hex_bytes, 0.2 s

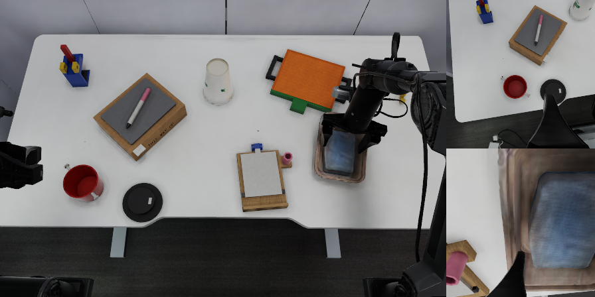R 290 791 344, -6 96 -26, 98 0 -22, 80. L -287 441 182, 8 82 57, 99 1 -16, 34. Camera 857, -1 92 39, 100 1 0

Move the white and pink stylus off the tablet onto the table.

7F88017567FE7F97FF31E9047F58CE7FA76A846A8F
